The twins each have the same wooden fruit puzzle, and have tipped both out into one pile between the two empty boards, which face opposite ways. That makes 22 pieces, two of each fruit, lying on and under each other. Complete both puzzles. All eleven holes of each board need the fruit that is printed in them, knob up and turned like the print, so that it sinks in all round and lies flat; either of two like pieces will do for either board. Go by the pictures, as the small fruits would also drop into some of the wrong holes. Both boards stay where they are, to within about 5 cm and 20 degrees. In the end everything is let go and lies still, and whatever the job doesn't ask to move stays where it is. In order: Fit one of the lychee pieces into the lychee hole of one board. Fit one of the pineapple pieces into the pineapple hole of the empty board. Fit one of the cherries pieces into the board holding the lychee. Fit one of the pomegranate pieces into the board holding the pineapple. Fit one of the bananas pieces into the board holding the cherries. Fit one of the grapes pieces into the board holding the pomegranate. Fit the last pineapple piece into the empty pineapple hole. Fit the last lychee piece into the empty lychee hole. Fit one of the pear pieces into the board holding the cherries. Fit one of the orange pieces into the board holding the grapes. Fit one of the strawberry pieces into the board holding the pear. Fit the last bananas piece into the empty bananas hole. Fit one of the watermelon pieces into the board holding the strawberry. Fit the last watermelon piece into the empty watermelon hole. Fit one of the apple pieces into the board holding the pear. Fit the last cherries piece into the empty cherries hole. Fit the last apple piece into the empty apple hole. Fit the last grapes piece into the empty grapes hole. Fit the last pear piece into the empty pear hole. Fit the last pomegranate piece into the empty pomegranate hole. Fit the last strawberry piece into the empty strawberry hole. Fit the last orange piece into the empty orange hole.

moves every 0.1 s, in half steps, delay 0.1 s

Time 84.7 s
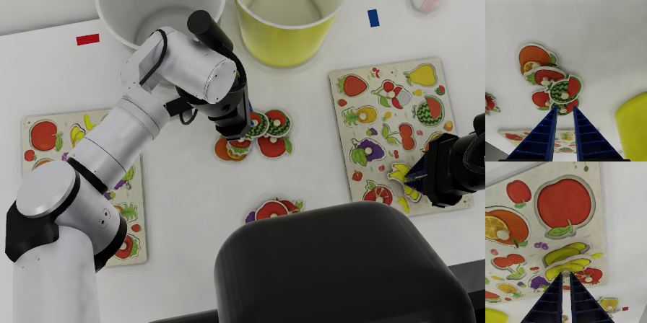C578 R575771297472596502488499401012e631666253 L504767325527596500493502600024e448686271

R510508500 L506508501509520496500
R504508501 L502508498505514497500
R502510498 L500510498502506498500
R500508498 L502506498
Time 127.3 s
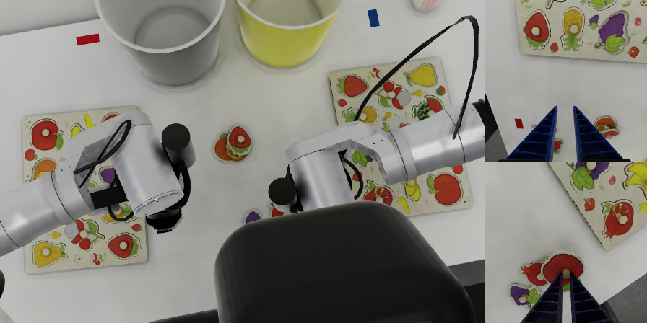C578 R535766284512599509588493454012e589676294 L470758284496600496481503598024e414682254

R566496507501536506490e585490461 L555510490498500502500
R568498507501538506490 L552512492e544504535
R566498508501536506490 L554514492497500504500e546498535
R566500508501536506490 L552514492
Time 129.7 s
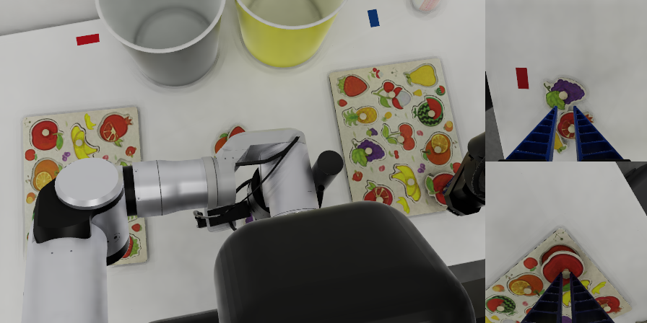C578 R593772292500600499448500415012e630651262 L509773277486598487479510597024e455687271

R504508503500518500490 L498510498
R502510500e502514492 L496510497
R500506500 L498506498
hold
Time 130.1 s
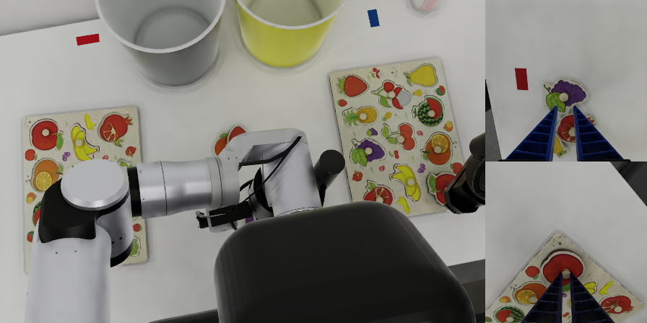C578 R594774293500600499439499421012e631653261 L509774277486598486479510597024e456687271

hold
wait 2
L496500497505500495500
R500502500 L493496495510502488500
L491494492513502486500
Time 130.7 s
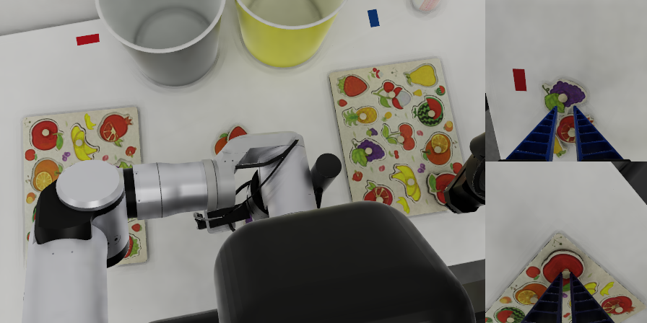C578 R594774293500600499439499421012e631653261 L508775277488599489479508597024e453687270

L494494491513502484500
R500502500 L494494491513504484500
L492496490511504486500
R500504500502498498490 L498502491506502491500
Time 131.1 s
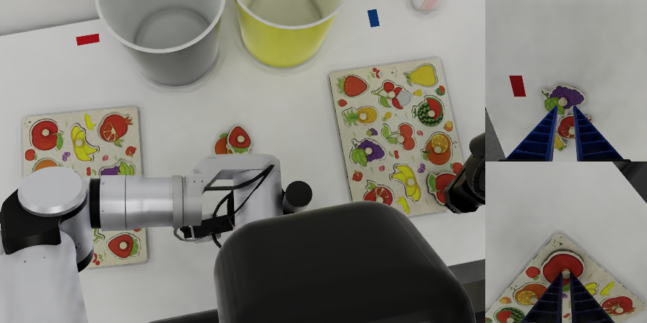C578 R594774293500600499439499421012e631653261 L507774276499600500482500598024e443688268

L499508494
R497506495 L503510496
R499506496 L500512498
R499508496 L500514500
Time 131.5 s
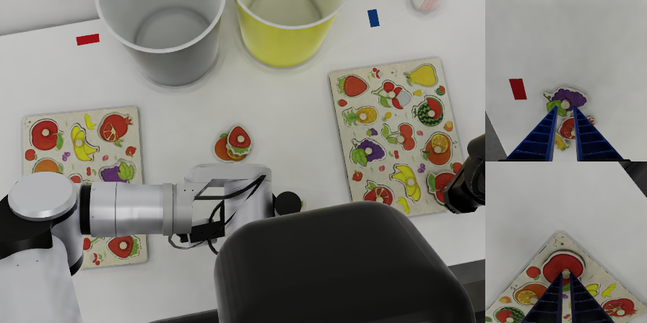C578 R594775293501600500440501420012e631654261 L506775276501600501482499598024e440689267

R500506498 L500508500
R500504498
hold
hold
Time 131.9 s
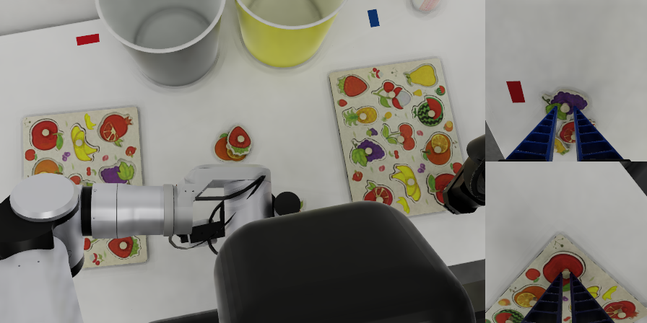C578 R594775293501600500440501420012e631655261 L506777276501600501482499598024e440689266

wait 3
R498500500500500500515 L500500500500500500476
R500500500500500500515 L500500500500500500476
R500500500500500500512 L500500500500500500489
L500500500500500500490
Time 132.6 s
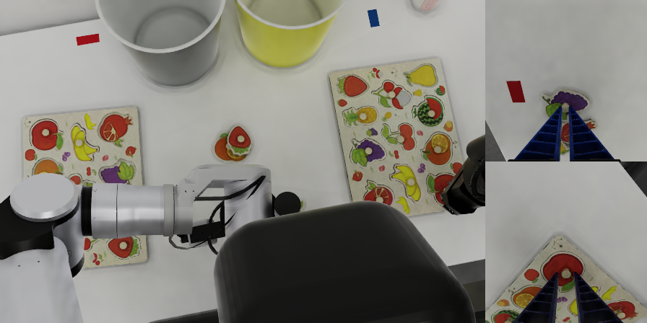C578 R594776293501600500440501420024e631655261 L506777276501600501482499598011e440689266

L500500500500500500490
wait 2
R500488500
R500478500
R482470507 L500488500
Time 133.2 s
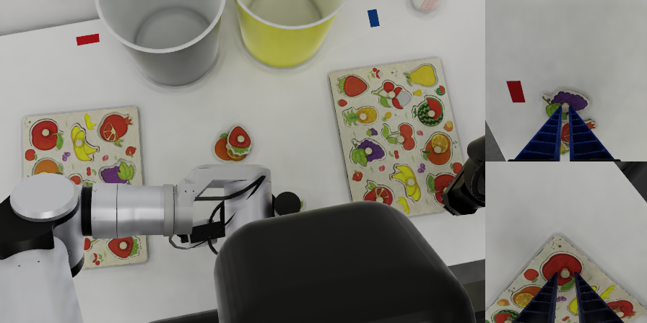C578 R594774292501600500439500420025e631654261 L506777276501600501482499598011e440689266

R463466511 L500474500
R445472512 L489456506500492500490
R439480511 L477448512500486500490
R434484506500496502500 L460456519500482500490
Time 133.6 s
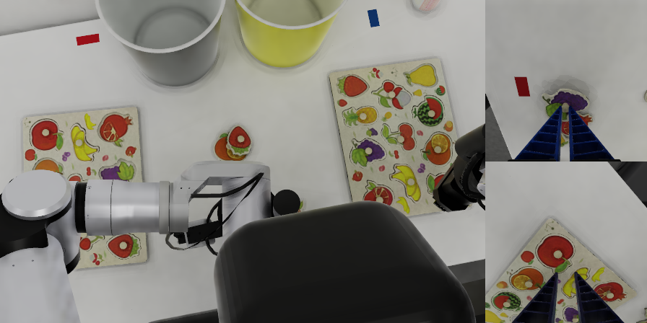C578 R587769293501600500439500421025e630654262 L505771276501600501478500598011e437687267

R434486504 L449466521500480500490
R435488502 L441476523500478500490
R433490497 L441484523500478498490e446494473
R436492494 L439490523500478498490e449498468
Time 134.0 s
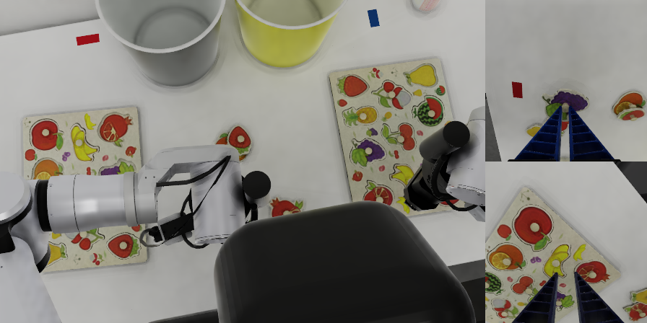C578 R574767293501600499440500420025e627660266 L494764280501600501464500593011e428682265

R436492492500498500500 L437494521500480500490
R437492488e475554516 L437496522500480500490
R436494486e471554515 L436498524500480500490
R436496482 L436500524500478500490
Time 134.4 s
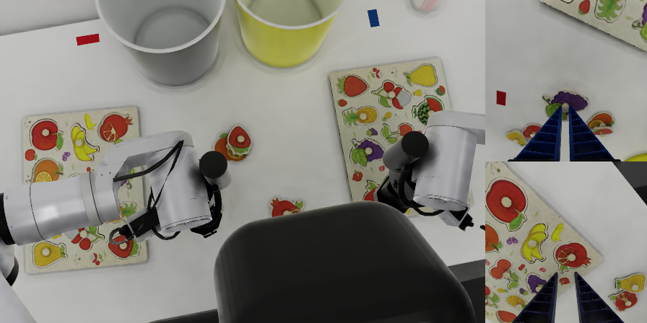C578 R562766290502600499440500420025e622669270 L481763285501600501451500587011e418680259

R440496482500498500500 L436502524500478500490
R441498477 L436506524500478500490
R441498477 L434506524500478500490e471498468
R444500473500496500500 L434508524500478500490e473500468
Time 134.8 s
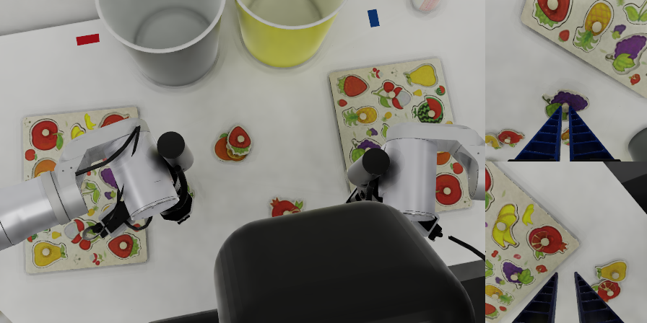C578 R550766286502600498440500420025e615679274 L468764290501600501438500579011e411678254

R448502474 L435510522498478500490
R456504475e463544501 L439512523500478500490
R462504476e465538499 L441512523500478500490
R467504479 L450512519500478500490
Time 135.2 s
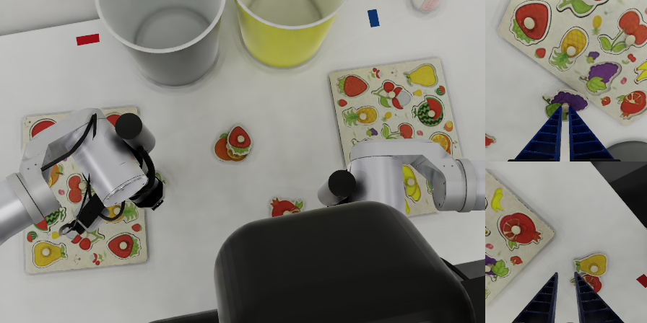C578 R540767281502600499442500419025e607687276 L456766294501600501427500568011e407677249

R473504483 L454510518500478500490
R480506486498498498500 L465512514500478500490
R484506489 L469512512500476500490
R485506491 L476510508500478500490
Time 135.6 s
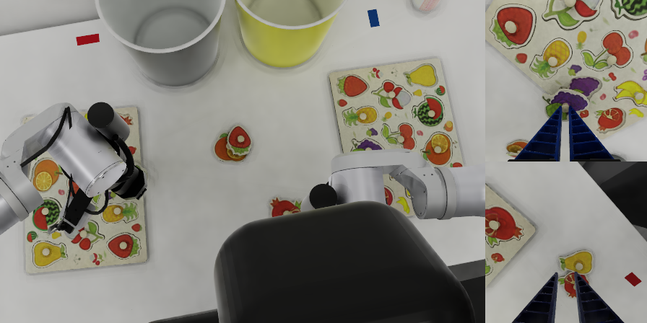C578 R535768277503600498442499418025e602691276 L447769297501600501417500556011e405677247

R487506491 L480508506500478500490
R491506494e490498510 L482508507500478500490
R494506497e491494513 L484508507500478500490
R494506497 L491508506500478500490
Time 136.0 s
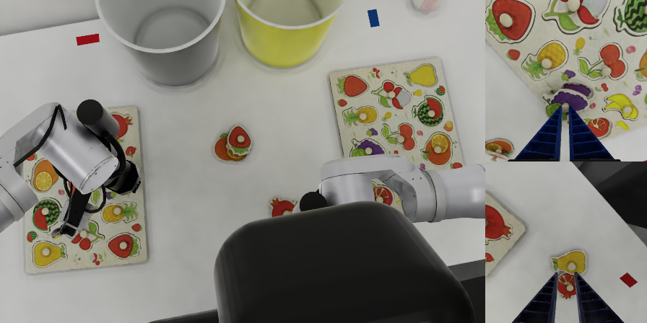C578 R532769275503600497442499418025e599692277 L444771299501600501409500542011e405678246

R494506497500498500500 L493508505500480498490e504516491
R494506497 L493508503500482498490e504516491
R494506499 L492510500500480500490
R496508499 L495508503500488500490
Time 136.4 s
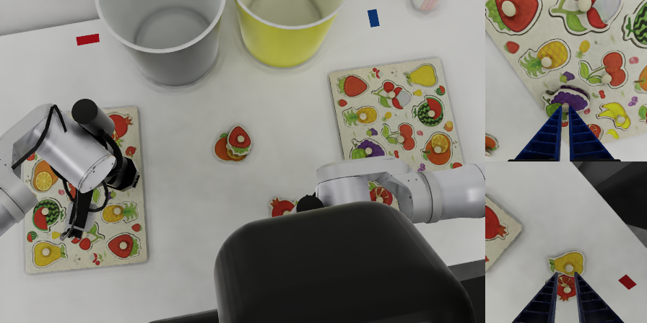C578 R532770274503600497443499418025e598693278 L442772299501600501404501529011e406680244

R498510500 L498510502
R498506500 L498506502
hold
hold
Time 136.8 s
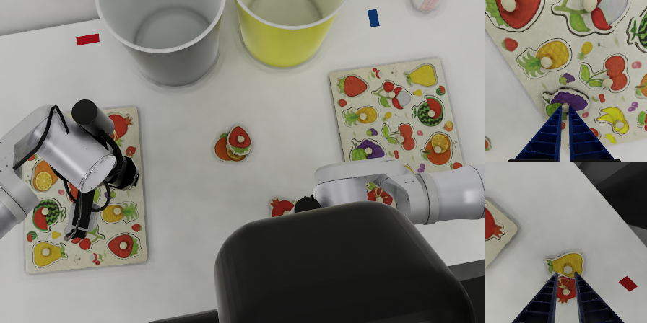C578 R531771274503600497443499418025e598693277 L442774299502600501403501526011e406681244

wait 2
R498504502498498498500
R496510501 L500502500
R493512503 L500504500
R494510501 L500504500500498502490
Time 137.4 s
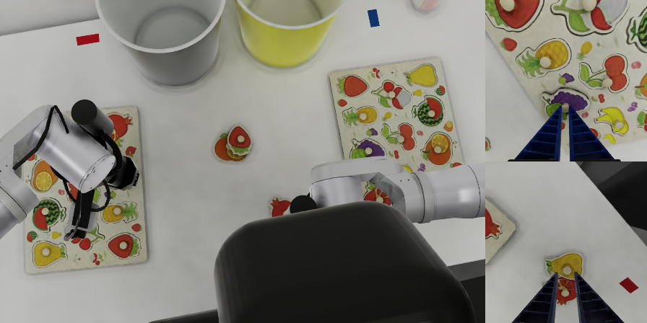C578 R530773274504600497444499417025e596694278 L442774300501600501403501525011e406681244

R494508501
R498510502 L502504500
R498512502 L502506500
R500512500 L502508500
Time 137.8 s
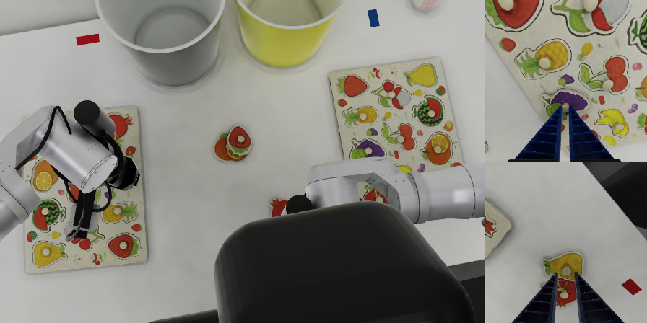C578 R529775275504600497444500417025e595695277 L442775299501600501403500525011e407682245

R498508498 L500504500
hold
Re498494508
Re498494508
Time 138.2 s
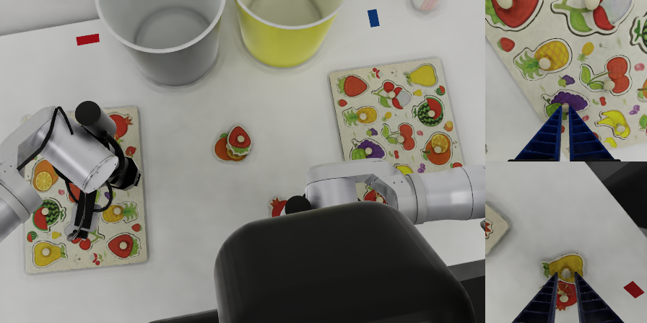C578 R529776274504600497444499417025e595695277 L442776300501600501403500525011e407682245

hold
hold
hold
R502500500500500500475 L500500500502500500515
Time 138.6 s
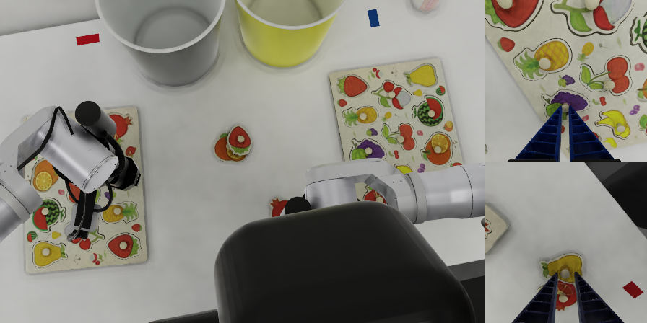C578 R529776274504600497444499417025e595695278 L442776300501600501403500525011e407682245

R502500500498500500475 L500500500502500500515
R500500500498500500488 L502500498500500500511
R500500502500500500490
R498500502500500500490
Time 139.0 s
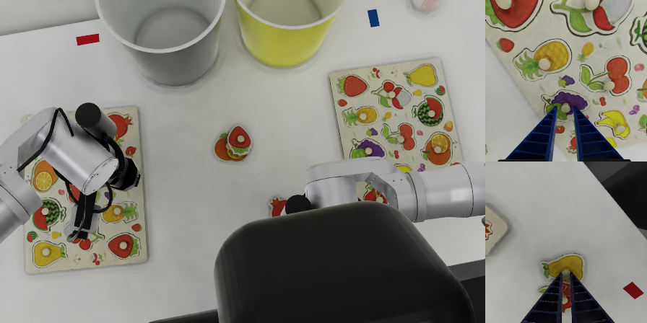C578 R530776274504600496444499417012e595694278 L442776299500600501403500525024e407682244

R498500500500500500489
hold
L500496500
L500492500
R500486498 L500488502
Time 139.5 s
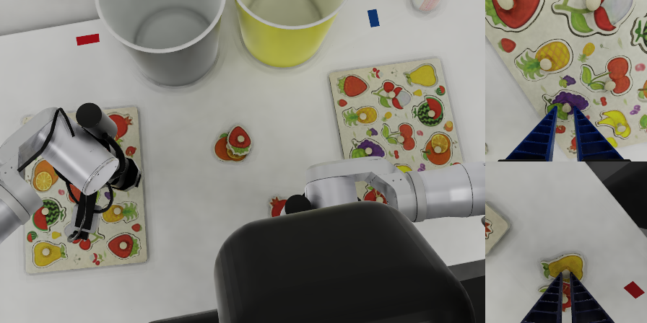C578 R529776274504600496444499417012e595694278 L442775299501600501403500525024e407682244

R502474498 L500486502
R513462519502488502490 L498482502500502500500
R524458535502476502490 L498480500500504500500
R533466549504470503490 L500478498500508500500
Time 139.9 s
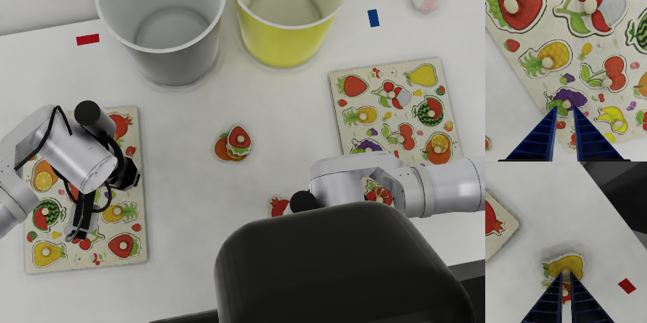C578 R532771276504600496450498414012e597691280 L442773299501600501403500526024e406680244

R537476554504466503490 L501480494500510500500
R542484557504466503490 L500482492502510500500
R539486560504466503490 L500484490500508500500
R544490559504468501490 L501486486500508500500
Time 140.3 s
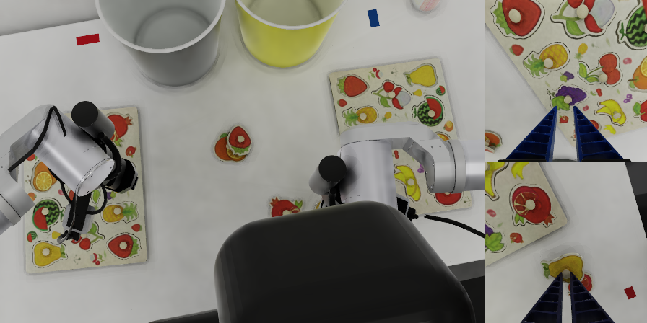C578 R539766286503600498474499403012e605680283 L442769298501600501405500532024e404678244

R541492561504468501490 L502488488500510500500
R544494559504468501490 L502492488500510500500
R543494561504468501490e522474492 L500494488500508500500
R544496559504468501490e520480492 L499494485500510500500
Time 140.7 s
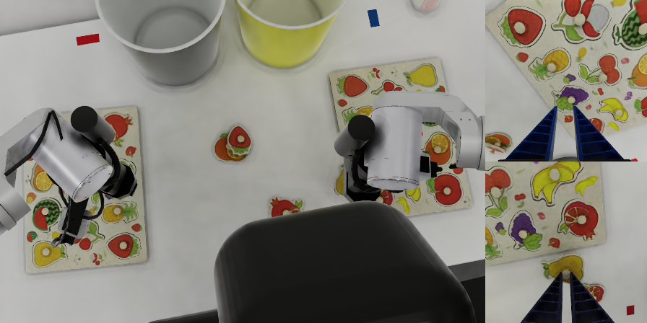C578 R548765297502600501500501400012e611672283 L443767295501600501407500537024e403677243

R544498559504468501490 L501494486500510500500
R544500557504468499490 L502496488500510500500
R544498559504468499490 L502496490500510500500
R544500557502468498490 L500496490498508500500
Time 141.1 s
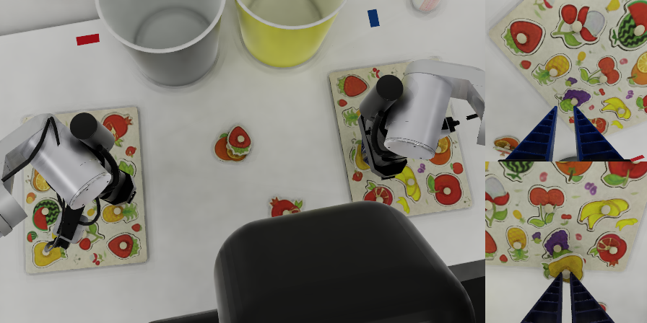C578 R556765308501600503526503403012e614668282 L443765293501600501410500544024e401675241

R548500560502468498490 L500496490498508500500
R546502560504468499490 L500498492500510502500
R546502558504468499490 L499496494500510500500
R546504556502468498490 L499496494500510500500
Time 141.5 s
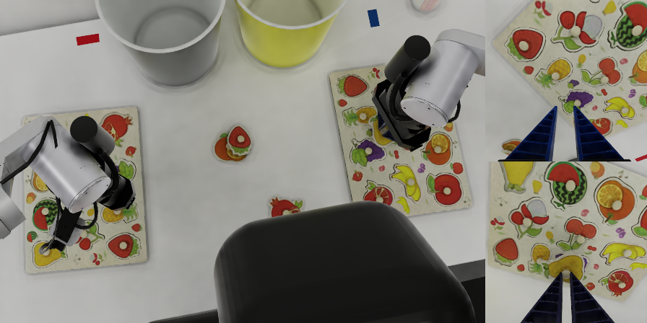C578 R565765320500600505550504414012e614665282 L443765291501600500413500550024e401675241

R548504558504468499490 L499496496500508500500
R544506557504468499490 L501496496500510500500
R542506557504468499490 L499496496500510500500
R540506555505468497490 L501496496500508500500
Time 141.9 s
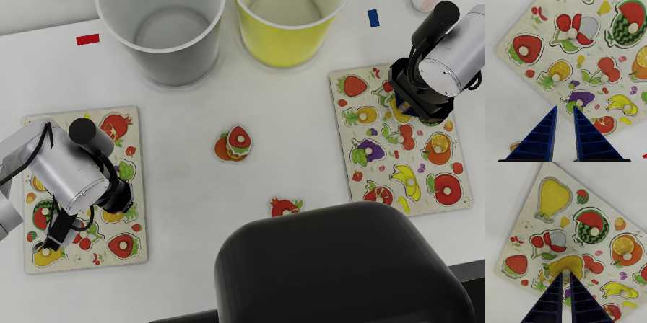C578 R574766331499600507571506430012e613665284 L443764290501600500417500555024e400674240

R539508552505468497490 L501496496500508500500
R530508544502468498490 L499496496500510500500
R529508540504468499490 L499498496500510502500
R522506533505468497490 L500498498500510500500e501506496
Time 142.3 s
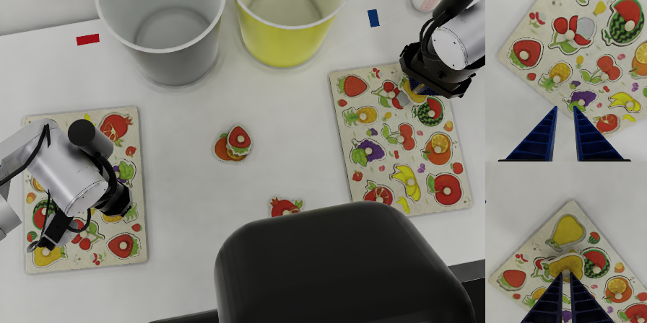C578 R581768340499600510587506451012e609667286 L443763289500600500420500560024e400673240

R519506528505468497490 L500496498500510500500
R512506521505466497490e492516500 L501496496500508500500
R513506517503466496490e494516499 L500496498500510500500
R508508512502466498490 L498496498500510500500
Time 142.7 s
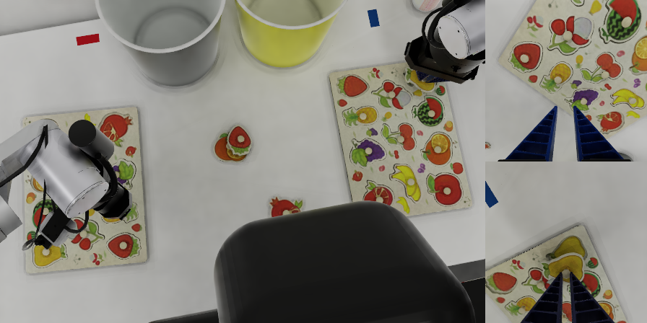C578 R585769346499599513597505475012e607669287 L444763289501600500425500566024e400673240

R510506512505468497490 L498496500500508500500
R506506509505468497490 L498496498500508500500
R505508505503466496490 L498496498500508502500
R506510503503468496490 L500496498500510500500
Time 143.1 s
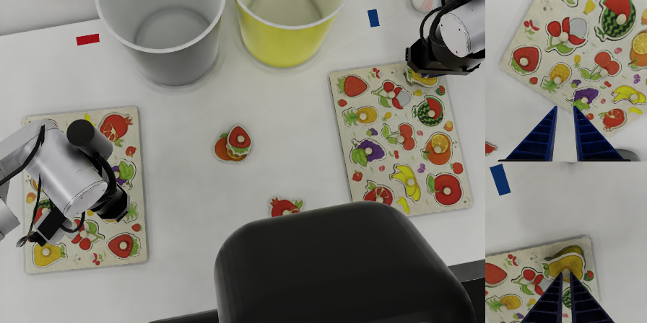C578 R586771348497599515600503501012e607670287 L443762288500600500429500570024e400673240

R506510503503470496490 L500494500500510500500
R506512503503484496490 L498494500500508500500
R504512501 L500496500500510500500
R502508498 L500498500500506500500
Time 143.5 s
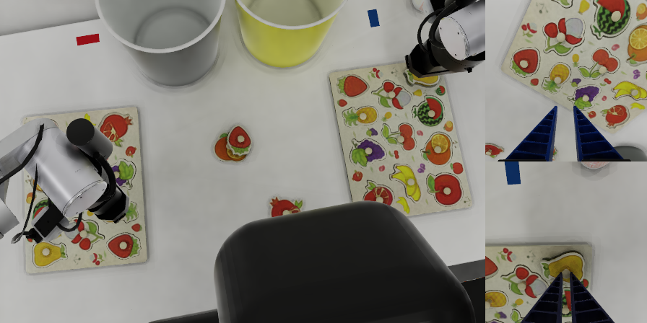C578 R587772349497599516599500517012e606671287 L444761288500600500434500575024e399672240

R502504498
hold
hold
R500506498
R501508496498502500490
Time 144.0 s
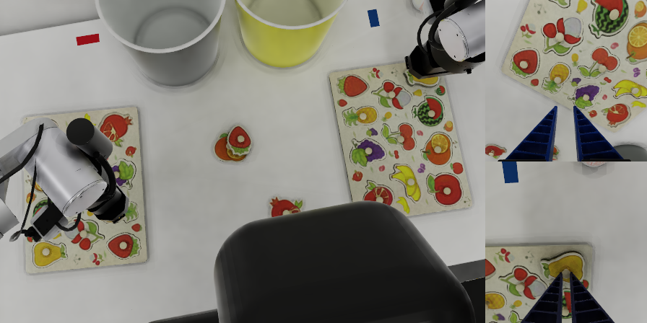C578 R587773349497599516599500517012e606671287 L444761288500600500435500576024e399672240

R501510496
R500512498
R500508500
R500504498
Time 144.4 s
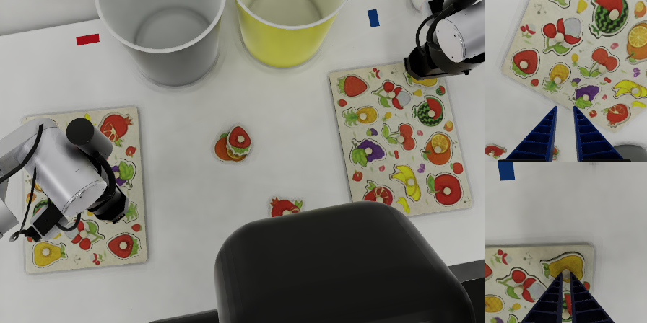C578 R587775349497599516599500516012e605672287 L444761288500600500435500576024e399672240

hold
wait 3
R500496498
R500492498
R502492500504498503490
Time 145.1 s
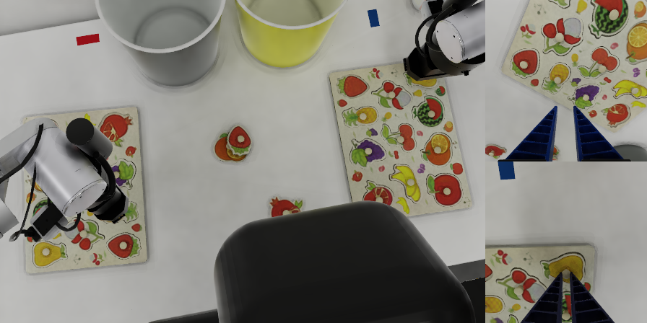C578 R587775348497599516599500516012e605672287 L444761288500600500435500576024e399672240

R500496502509498508490
R500502502505498505490
R498506502
R498506502
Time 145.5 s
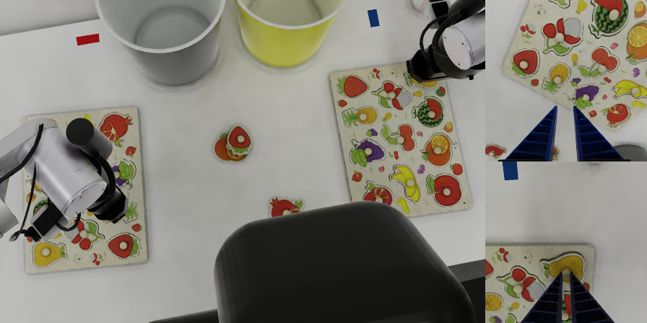C578 R587775348494598519598502517012e608672285 L444761288500600500435500576024e399672240

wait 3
R500498502
R500492502
R498494500503500505490
R498494500506500509490
R500502500505502507490
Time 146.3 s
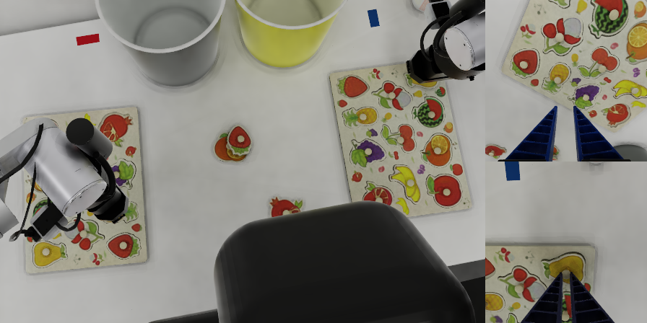C578 R587775348492598520598504518012e609672284 L444761288500600500435500576024e399672240

R499506504
R497506504
hold
hold
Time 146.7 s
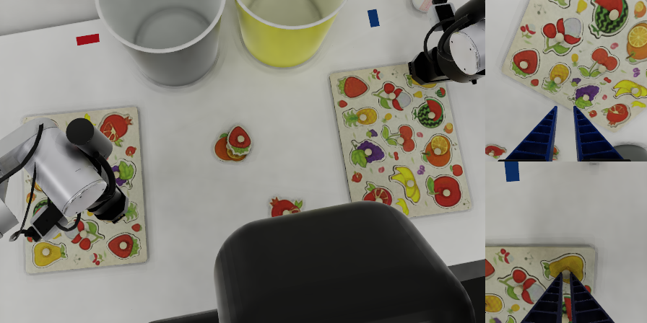C578 R587775348491597521598506517012e610672283 L444761288500600500435500576024e399672240

hold
R498500502502498500515 L500486500
R498500502502498500515 L500472500
R500490500500500500512 L526472501502502500500
R504480501 L553480498502504500500
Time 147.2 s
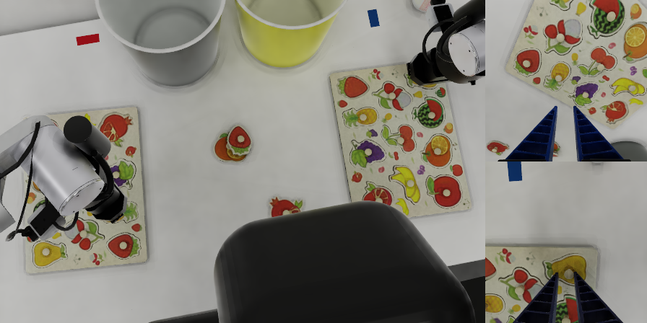C578 R587775348490597521598506517024e610672283 L444758288500600500435500576024e399671241

R495470493500504500500 L573490494500508498500
R489466486498508502500 L571498493500506500500
R481470474496508501500 L571502493500504500500
R474474465496510501500 L573504494500506500500
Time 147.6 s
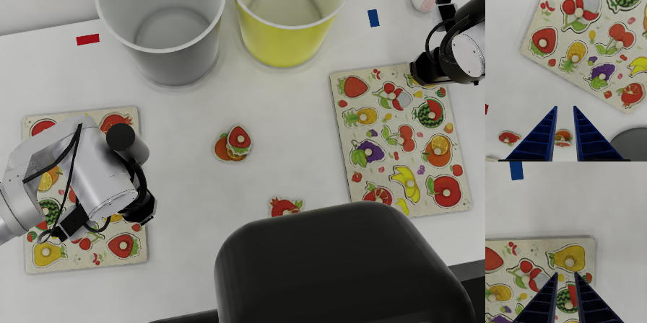C578 R586771345491598520599506512025e613669282 L458756287500600500438500578024e404674247

R469480457496510501500 L571506493
R472488454496510501500 L571506493500506500500e545538529
R472490454496508501500 L571508493e548538527
R474490454496508499500 L571510493500504498500
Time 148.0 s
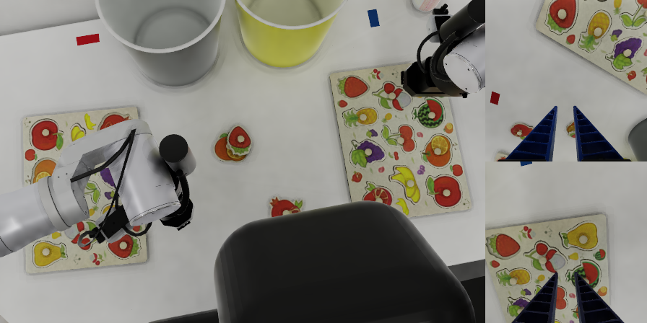C578 R581767336492598517600507503025e616665280 L472757286500600500441500581024e413681253

R474492454496510499500 L568510495
R472492454496510501500 L568510495500504500500
R474492456496510501500 L568512495
R475492459496510499500 L566514494500504500500
